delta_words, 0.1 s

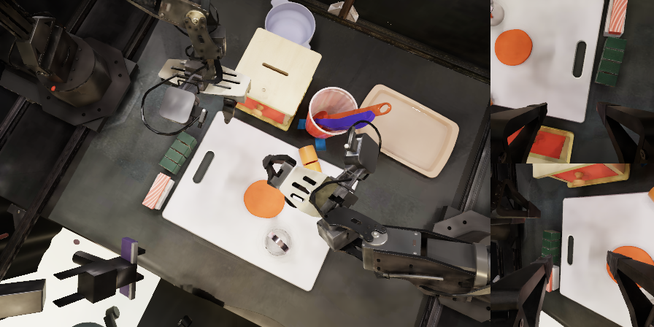R 64 539 100, -42 69 59, 71 66 -26, 57. L -64 580 210, -1 93 -37, -95 10 29, 58. Camera 707, 0 98 19, 100 0 0

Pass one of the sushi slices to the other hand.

R right 2 up 14 near 3 tipnear 2 cw 5 tipleft 3 L left 25 down 22 near 3 tipaway 1 cw 7 tipleft 3
